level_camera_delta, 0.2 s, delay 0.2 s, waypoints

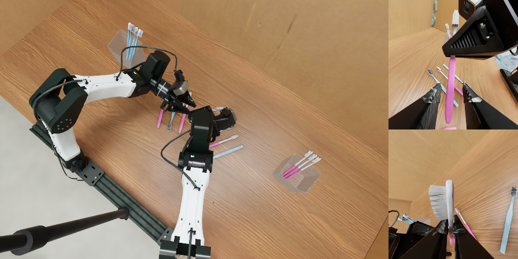R 52 759 269, 19 56 81, 46 68 -58, 4. L -6 789 284, 82 24 -52, -44 -31 -84, 35. Camera 946, 1 97 26, 100 -1 0

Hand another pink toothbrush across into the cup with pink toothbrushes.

R530470480496496492496 L488484506508496504499
